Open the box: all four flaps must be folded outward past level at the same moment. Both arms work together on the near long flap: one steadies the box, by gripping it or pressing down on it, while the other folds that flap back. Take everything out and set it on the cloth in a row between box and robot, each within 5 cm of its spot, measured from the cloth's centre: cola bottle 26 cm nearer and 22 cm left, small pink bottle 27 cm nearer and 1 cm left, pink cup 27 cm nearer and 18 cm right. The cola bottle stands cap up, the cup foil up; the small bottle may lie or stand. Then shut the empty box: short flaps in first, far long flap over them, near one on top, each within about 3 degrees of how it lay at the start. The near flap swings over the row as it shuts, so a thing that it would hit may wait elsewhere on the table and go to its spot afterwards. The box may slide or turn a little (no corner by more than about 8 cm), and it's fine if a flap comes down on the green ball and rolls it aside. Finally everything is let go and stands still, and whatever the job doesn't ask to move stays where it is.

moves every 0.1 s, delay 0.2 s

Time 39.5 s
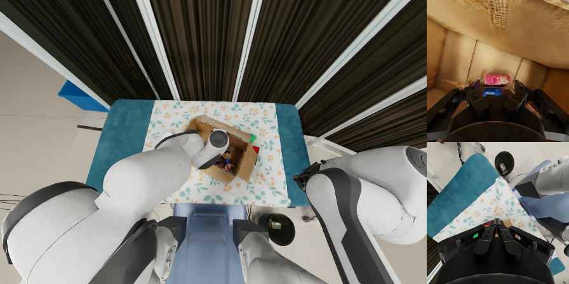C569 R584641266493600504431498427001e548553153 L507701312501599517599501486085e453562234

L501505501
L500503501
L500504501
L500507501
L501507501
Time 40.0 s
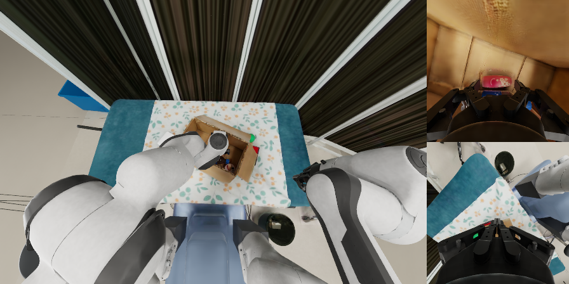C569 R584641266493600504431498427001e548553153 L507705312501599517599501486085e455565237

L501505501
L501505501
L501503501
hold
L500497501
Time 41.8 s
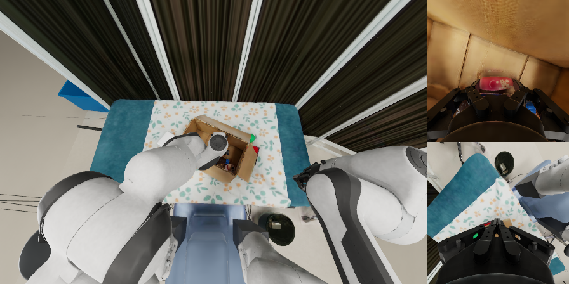C569 R584641266493600504431498427001e548553153 L507709312502599517599501486075e456567239

L500501500500500500460
L500501500500500500460
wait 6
L500492500
L500484500
L500469500
L499461500
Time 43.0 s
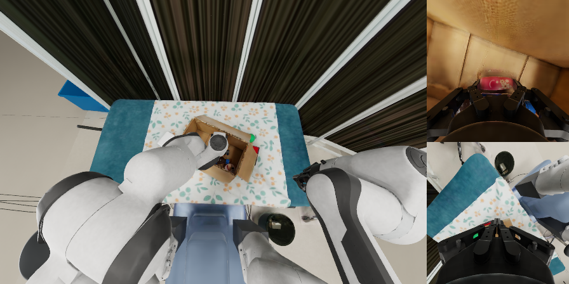C569 R584641266493600504431498427001e548553153 L507707312501598517599501486074e455565237

L499455500
L499454499
L500451499
L499450498
L499451499
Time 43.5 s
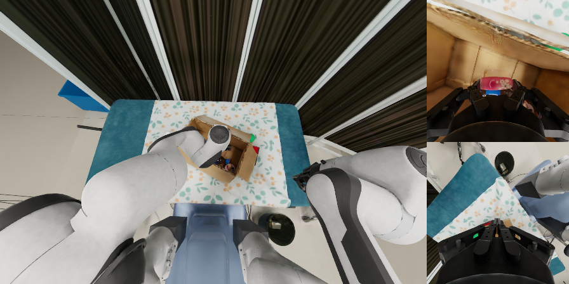C569 R584641266493600504431498427001e548553153 L507684312501598518599501486074e449556226

L499451499
L500451499
L500451499
L500471499
L499492499
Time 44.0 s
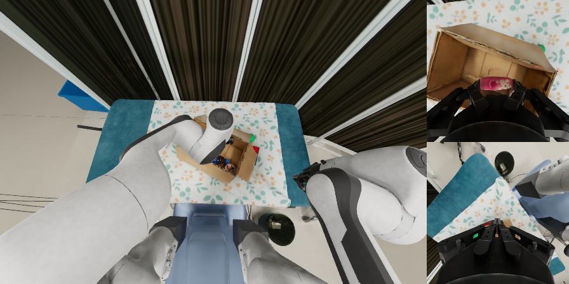C569 R584641266493600504431498427001e548553153 L507659313501598518599501486074e445551214

L500505499
hold
L500496500
L500496499
L499497499
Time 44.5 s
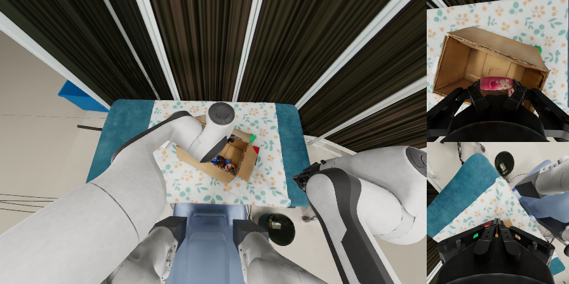C569 R584641266493600504431498427001e548553153 L507657313501599517599501486074e444550211

L499497499
R500500500500500500540 L497497484
R500500500500500500540 L495498469498502500490
R500500500500500500540 L493497460498503500490
R500500500500500500540 L493497463498503500490
R500500500500500500540 L493499465498503500490
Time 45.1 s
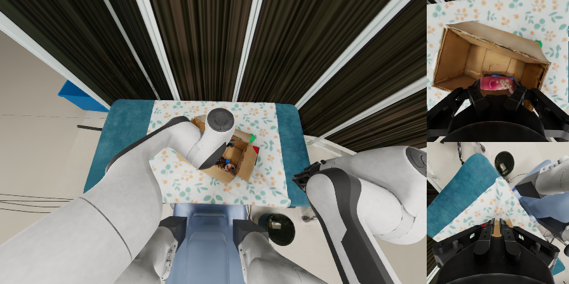C569 R584641266493600504431498427022e548553153 L505657303501599515599501484074e442548205

R500500500500500500538 L494500464498503500490
R488503505496503498529 L494500465498502500490
R477505510492505495520 L493500464498502501490
R470507514490505493511 L493501465498503501490
R474505514491505494500 L494501465499503500490
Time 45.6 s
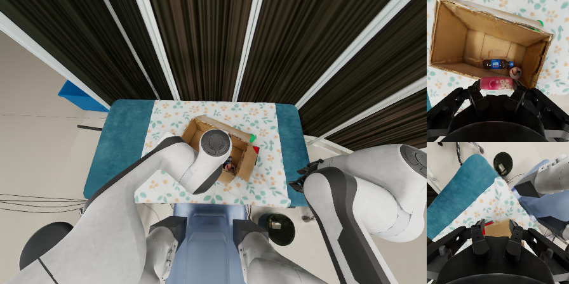C569 R580642267496600499428496430067e548552156 L502658285501599511598502480074e437546191

R476505511491506494500 L494503465499503499490
R474504512491505494500 L493504464498503500490
R473505513491505494500 L494508466498503500490
R475505513491506494500 L494512468498503500490
R476505513491505494500 L495515470498503500490
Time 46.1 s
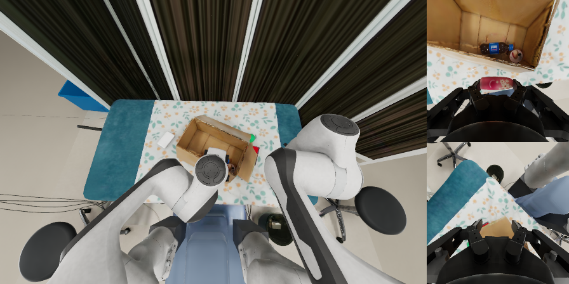C569 R565645273506598483421494439069e548548171 L499661266500600508597502475074e432547180

R473505513491505494500 L496521477498503500490
R474504513491506493500 L498527483
R475504513491505493500 L498531487499502500490
R474505513491505494500 L500533492498503500490
R474505513491505494500 L501532498498503500490
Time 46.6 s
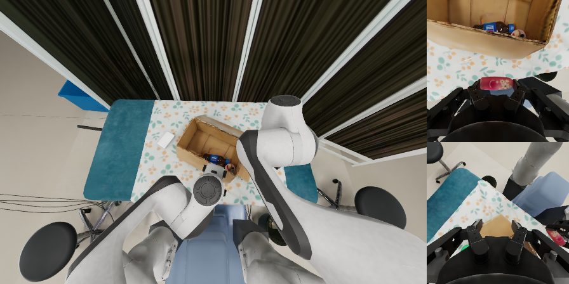C569 R551649280514593466415494448069e550547189 L496674255499600504596502471074e432547179

R474504513492505494500 L501534501
R473504514492505494500 L500535501499502500490
R474504513491505494500 L500534501
R474504514491505493500 L501533502499502500490
R473507514490506493500 L501532502
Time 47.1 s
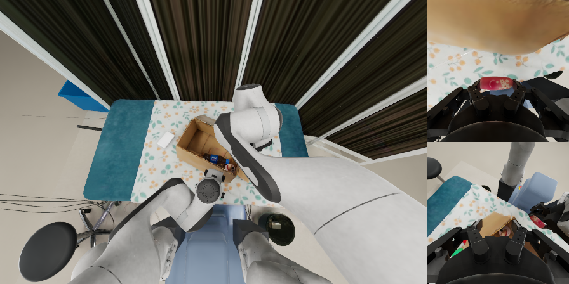C569 R536651285519585450410495457069e552551211 L496692253499600501594501467074e441547195

R471509514489507492500 L502530502499501500490
R480508511492505494500 L501520502
R486516510495502497500 L501516503
R489522506497502497500 L500515502
R488525505497502497500 L501516501
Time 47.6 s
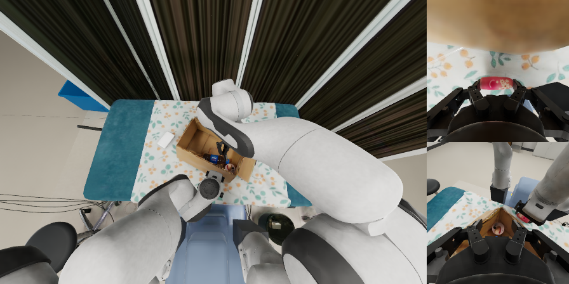C569 R524657291521574436406498467069e551561233 L497706254499600499594501465074e449551211

R493530503 L501508501
R500500500 L500500500
R500500500 L500500500
R498498501 L500498500
R498508500 L500497499
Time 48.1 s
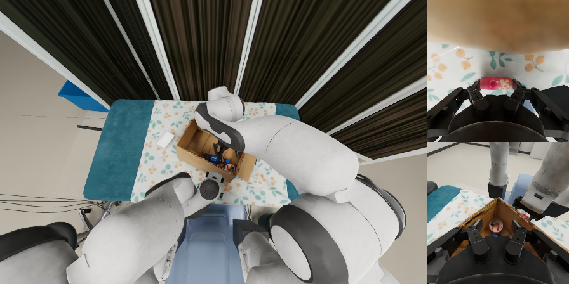C569 R521664292522572434405500468069e550566239 L496709253499600500594501465074e450552216

R501504501 L499497499
R501498501 L499498500
L499498501
L500498501
hold
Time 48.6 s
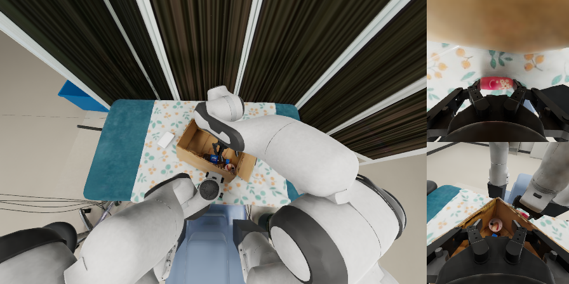C569 R520666292522572434405500468069e550566239 L496709253499600500594501465074e450552215

L500498501
L500498501
hold
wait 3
L500500500500500500514
L500500500500500500511
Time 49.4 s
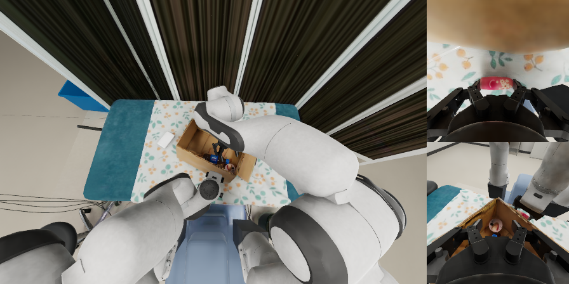C569 R521666292522572434405500468069e550566238 L496709253499600500594501465074e450552215

L500500500500500500511
hold
L500484500
L500469500
L498468499
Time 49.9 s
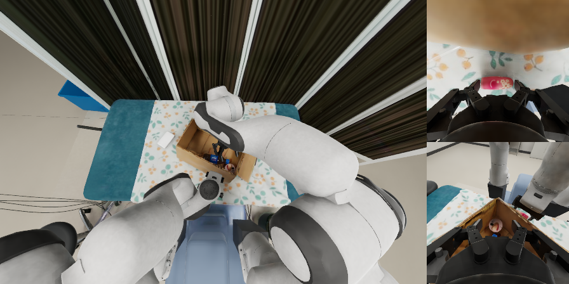C569 R521666292522572434405500468069e550566238 L497707253500600499594500465085e448551211

L496472497499501501500
L494474499498502500500
L494467500499503500500
L492465499499504500500
L491468498498504500500
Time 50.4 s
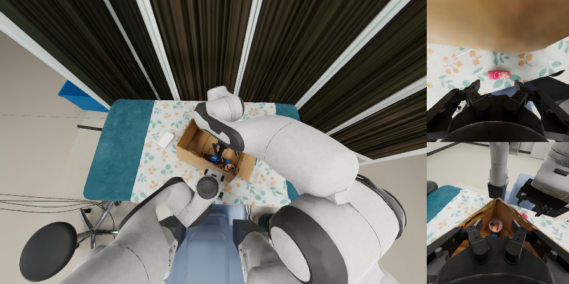C569 R521666292522572434405500468069e550566238 L495690254499600499593501463085e440547193

L490468500498504500500
L494480500
L493481501499502500500
L488478505498504500500
L484466508498505500500
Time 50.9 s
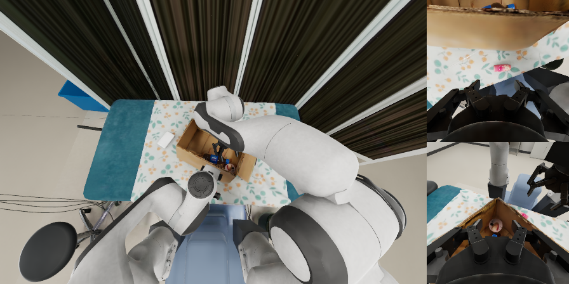C569 R521666292522572434405500468069e550566238 L490676253498600497590500457085e431547177

L490479505499503501500
L487489509498505501500
L480491516497508501500
L473482523496509501500
L485488513498505501500
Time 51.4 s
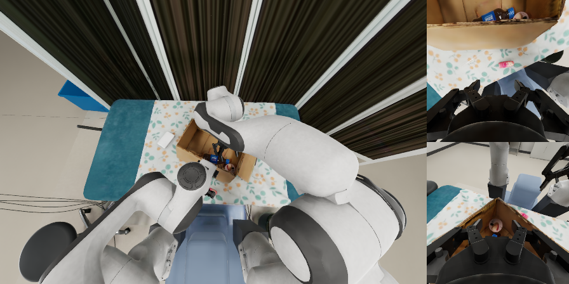C569 R521666292522572434405500468069e550566238 L482666258497600493585499447085e428548172

L487493512498505501500
L481495517498508501500
L472490526496508501500
L483494517498504501500
R500507501 L486495514498505501500
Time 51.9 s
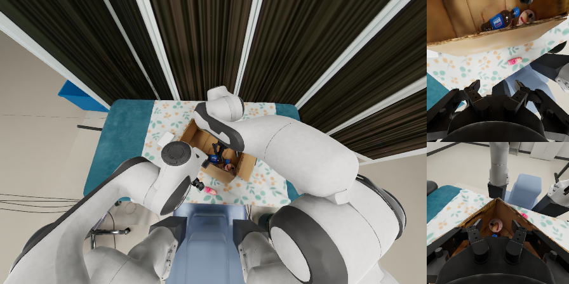C569 R521666292522572434405500468069e550566239 L471659268495599489577497437085e428548175

R501513501499499500500 L481493517498508501500
R501518501499498500500 L472490525496508501500
R500511501 L483494517497504501500
R500509501 L487495515498505501500
R500510501500498500500 L481493518498508501500
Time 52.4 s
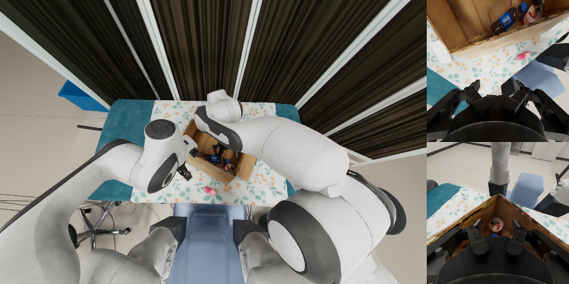C569 R521672292523571434406500467069e550568241 L461656276492599485570495429085e429547181

R501517501 L471490525497508501500
R500512501 L482495517498504501500
R501509501500499501500 L486496515498505501500
R501510502 L481493518497508502500
R500515501500498500500 L473490524497507502500
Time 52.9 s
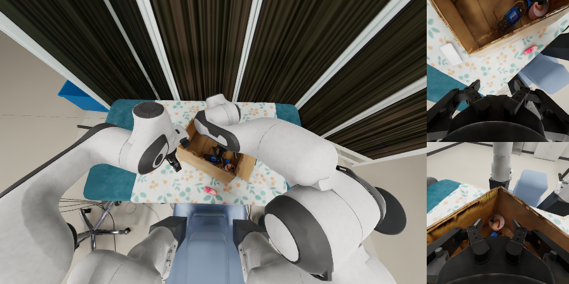C569 R521677292525572435407500465069e549570243 L453652284489598483561493421085e430546187

R500512501 L483494517498504501500
R500508501 L489497511498504501500
R500505501 L488497511498505501500
R500507501500499500500 L486496513498504501500
R500508501 L489497510
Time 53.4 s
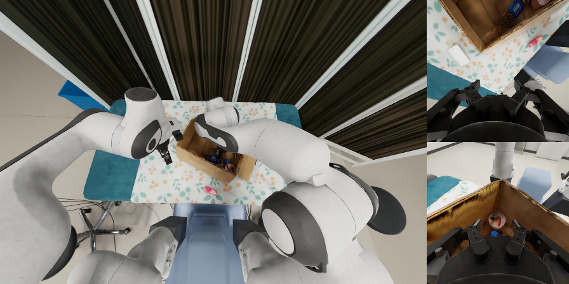C569 R521682293526572435407500463069e549572244 L443648292486597480552490415085e430546193

R500506501 L492498507499502501500
R500504501 L493499507499503501500
R500503501 L493499507
R499504500 L493499507500501500500
R500504500 L493499506500502500500
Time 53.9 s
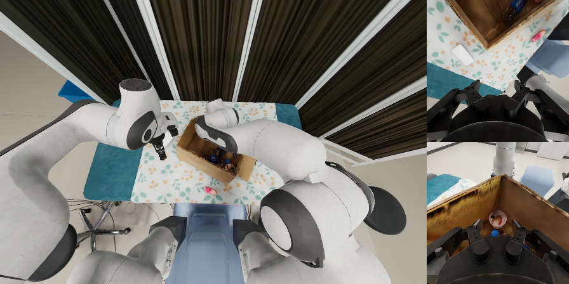C569 R521685293527572436407500462069e549573245 L440647296484597479548489413085e431546196

R500504501500499500500 L493499506
R500502501 L496500504
L498501503
L498502501
L498502501
